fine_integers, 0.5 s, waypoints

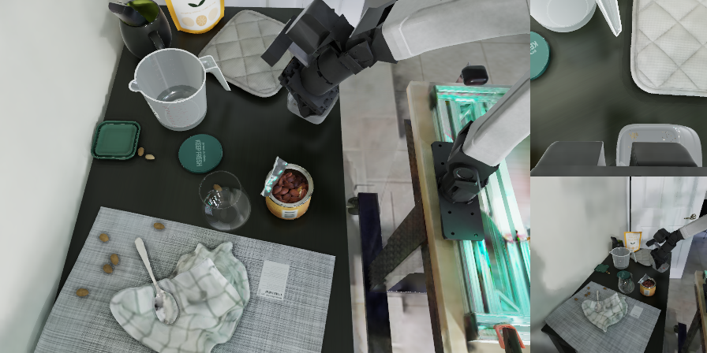R 284 -128 58, 45 -21 -87, -44 -90 0, 2. Camera 325 349 703, 4 -46 -89, -100 -8 0
28370,-12808,5808,28578,-6561,7599,180

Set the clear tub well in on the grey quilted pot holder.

36370,-22397,8741,28922,-6438,6763,0
